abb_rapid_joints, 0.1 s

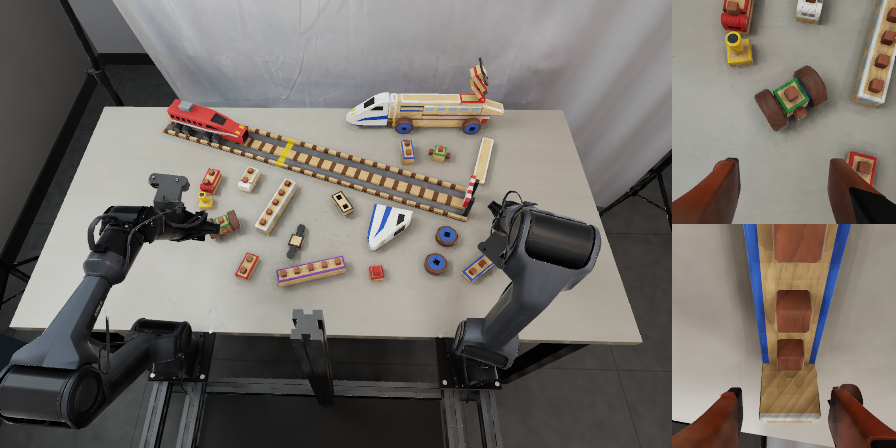R joints -24 98 -34 -79 18 -71, 293 -456 45, 36 -43 -83, 78 63 1, 51. L joints -5 56 -36 -3 46 5, 230 277 167, 50 -5 -86, -11 -99 0, 50. Camera -192 -49 903, 50 3 -86, 3 -100 -2
T_ROB_R: MoveAbsJ [-23.8,98.5,-34.1,-79.2,17.9,-71.1], vmax, fine, tool0;
T_ROB_R: g_MoveTo 50.8;
T_ROB_L: MoveAbsJ [-5.2,56.0,-36.4,-3.2,46.1,4.8], vmax, fine, tool0;
T_ROB_L: g_MoveTo 49.9;

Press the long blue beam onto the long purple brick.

T_ROB_R: MoveAbsJ [-22.7,96.1,-33.6,-73.6,18.7,-76.8], vmax, fine, tool0;
T_ROB_R: g_MoveTo 51.2;
T_ROB_L: g_MoveTo 51.3;
